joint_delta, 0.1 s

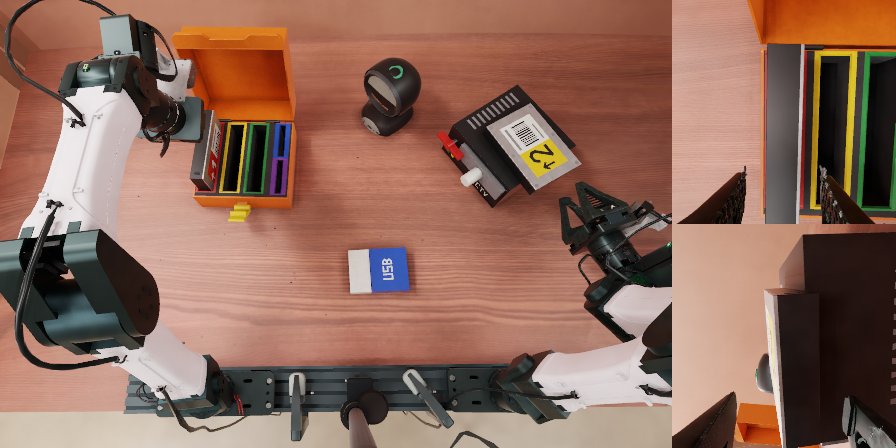R joints -47 101 21 60 -65 73, 318 -380 120, 94 31 -15, -15 -2 -99, 51. L joints 6 109 97 -58 3 9, 439 288 171, 34 -2 -94, -7 -100 0, 38. Camera 58 28 787, 31 1 -95, -1 -100 -2

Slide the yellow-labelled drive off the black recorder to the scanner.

R501501498502505500499 L500500500500500500501
